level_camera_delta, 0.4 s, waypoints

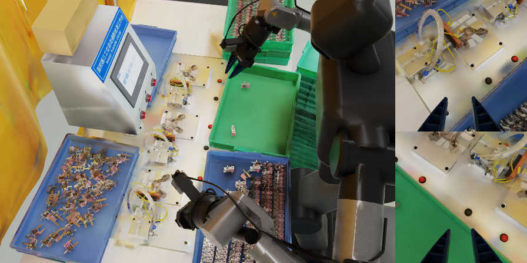R 118 1061 1052, -47 85 -24, -45 0 89, 25. L -33 1037 493, -40 78 48, 73 -4 68, 28. Camera 1192, 0 80 59, 100 0 0

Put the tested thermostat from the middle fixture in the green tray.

R500500500500500500499 L492484458497495503501
